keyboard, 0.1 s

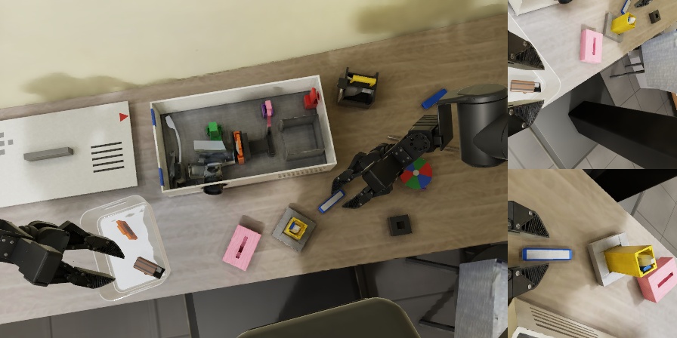R 191 962 107, -47 80 -38, -63 0 78, 32. L -252 799 -39, 60 76 -24, -36 0 -93, 38. Camera 990, 0 99 17, 100 0 0

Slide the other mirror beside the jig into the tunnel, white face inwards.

R> a1 f2 s1
